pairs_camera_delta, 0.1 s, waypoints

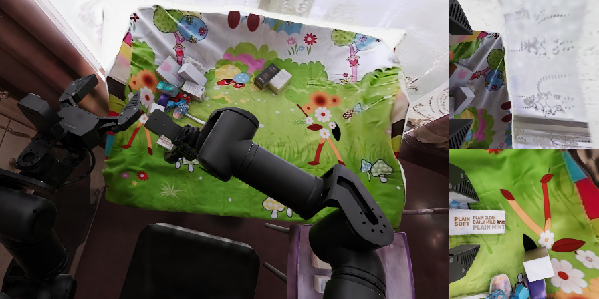R -158 -14 761, -45 2 89, 46 -85 25, 61. L -243 -159 571, 36 -79 50, 93 37 -8, 108. Camera 856, 1 -28 -96

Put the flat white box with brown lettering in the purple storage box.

R: position x=+0 y=+0 z=+0 rotation rx=-0.2 ry=+0.4 rz=+0.0 grip=+1
